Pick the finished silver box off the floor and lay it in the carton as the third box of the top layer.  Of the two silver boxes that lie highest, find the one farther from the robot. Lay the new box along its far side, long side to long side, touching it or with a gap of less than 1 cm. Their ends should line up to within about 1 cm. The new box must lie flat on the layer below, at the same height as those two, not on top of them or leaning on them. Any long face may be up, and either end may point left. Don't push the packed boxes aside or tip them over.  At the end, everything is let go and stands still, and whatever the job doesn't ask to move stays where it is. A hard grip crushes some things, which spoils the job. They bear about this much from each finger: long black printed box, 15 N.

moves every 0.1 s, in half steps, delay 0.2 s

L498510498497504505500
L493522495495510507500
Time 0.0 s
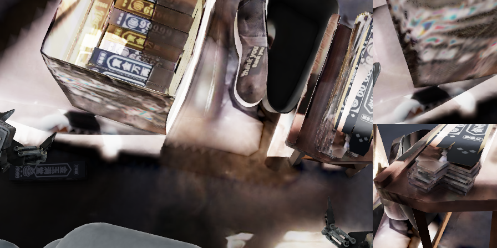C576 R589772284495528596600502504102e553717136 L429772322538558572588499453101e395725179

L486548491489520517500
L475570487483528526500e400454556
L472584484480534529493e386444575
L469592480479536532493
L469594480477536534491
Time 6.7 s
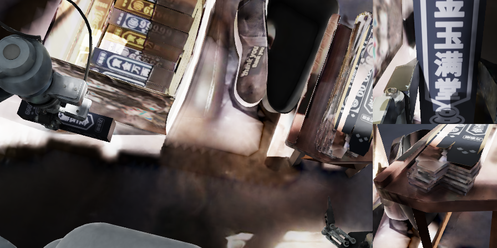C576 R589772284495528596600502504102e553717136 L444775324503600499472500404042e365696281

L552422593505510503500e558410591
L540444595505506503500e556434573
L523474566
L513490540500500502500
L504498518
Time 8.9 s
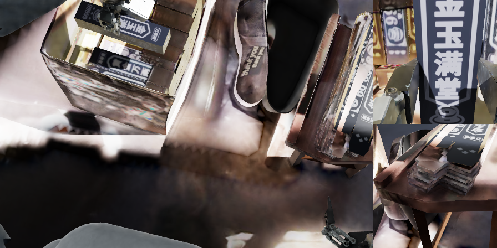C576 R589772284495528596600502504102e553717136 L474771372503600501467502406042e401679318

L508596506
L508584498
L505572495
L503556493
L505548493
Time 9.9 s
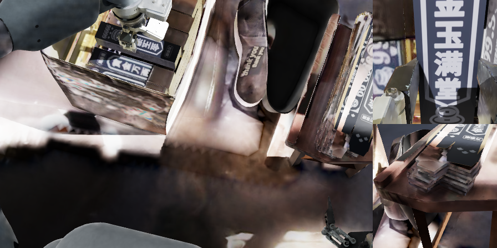C576 R589772284495528596600502504102e553717136 L477799373502600500468501405042e411690321

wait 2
L498504492
L499506488
L498510482
L499512480
L498510484
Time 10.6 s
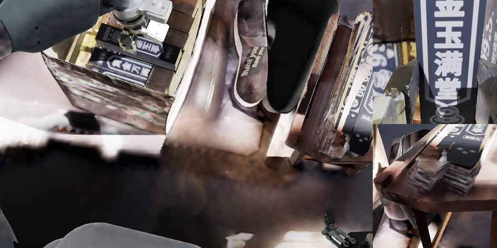C576 R589772284495528596600502504102e553717136 L477800372502600501468501405042e410691321

L500508490
L497506497
L497504497
L497502497
L497502497
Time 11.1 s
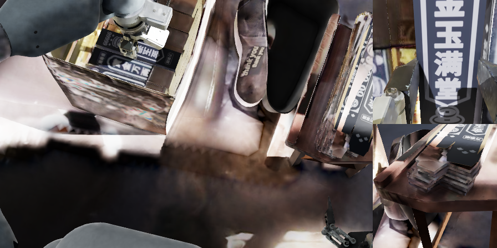C576 R589772284495528596600502504102e553717136 L477801370502600500468501405042e409692321

hold
hold
L498502498500498502514
L500502498500498502505
L502500500
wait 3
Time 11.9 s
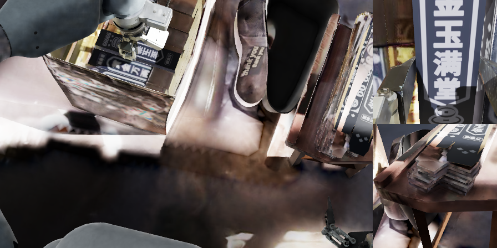C576 R589772284495528596600502504102e553717136 L477802370501600501468501405047e409691321

hold
L500492500
L500484502
L501462504
L499446506
L498422509502500500514
L495404507502500498514
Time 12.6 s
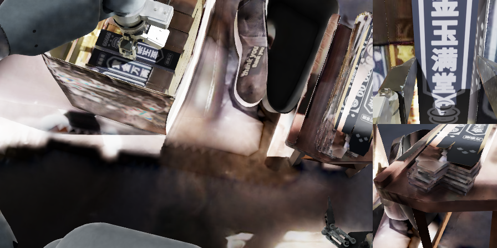C576 R589772284495528596600502504102e553717136 L477796369500600500468500405047e408688320

L494390510502500498532
L494384510502500500525
L496398509502500500531
L496412509502500500519e494434493
L495442505502500500516e501442494
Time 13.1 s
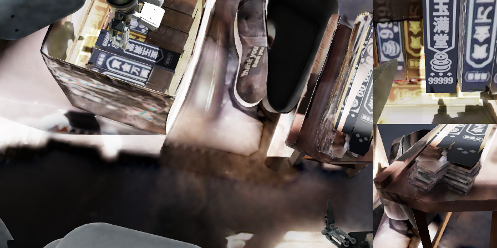C576 R589772284495528596600502504102e553717136 L476771370501600500468500405086e405677319

L494462510504500501508
L497486503
L500494500
hold
hold
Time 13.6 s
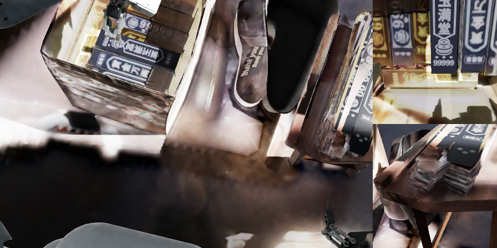C576 R589772284495528596600502504102e553717136 L475763371501600501468501405101e404668318

hold
hold
hold
hold
hold
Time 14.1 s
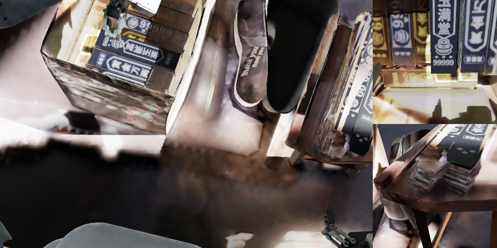C576 R589772284495528596600502504102e553717136 L475763371501600501469501405101e404668318

hold
hold
hold
hold
hold
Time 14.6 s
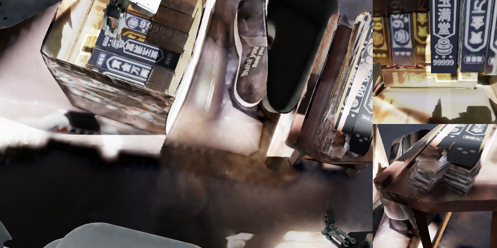C576 R589772284495528596600502504102e553717136 L475763371501600501469501405101e404668318

hold
hold
hold
hold
hold
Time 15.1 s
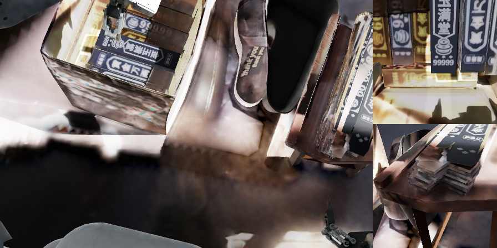C576 R589772284495528596600502504102e553717136 L475763371501600501469501405101e404668318

done
